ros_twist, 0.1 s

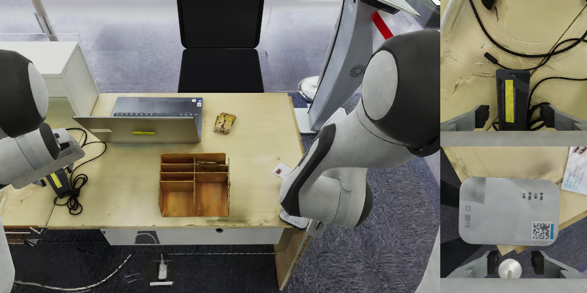R 408 -284 28, 1 0 -100, 88 -48 1, 42. L 523 489 51, 0 0 -100, 62 -79 0, 68. Camera -1 5 807, 65 -1 -76, -1 -100 1

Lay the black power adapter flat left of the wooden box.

right_twist: {linear: {x: 0.000, y: 0.000, z: 0.000}, angular: {x: 0.00, y: 0.00, z: 0.00}}
right_gripper: {position: 0.043}
left_twist: {linear: {x: -0.001, y: 0.001, z: -0.029}, angular: {x: 0.00, y: 0.00, z: 0.00}}
left_gripper: {position: 0.068}
